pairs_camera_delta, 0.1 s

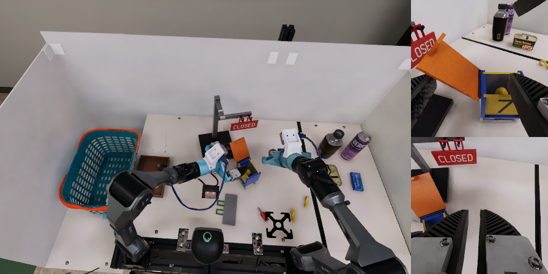R 264 56 878, -12 -15 98, 99 -10 10, 15. L 124 80 945, 85 -19 49, 46 73 -51, 96. Camera 952, 1 -57 -82

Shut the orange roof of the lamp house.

R: position x=+4 y=-2 z=-3 rotation rx=+0.4 ry=+0.1 rz=+0.4 grip=+1 | L: position x=+10 y=+0 z=-29 rotation rx=+0.3 ry=+0.2 rz=-0.8 grip=+1
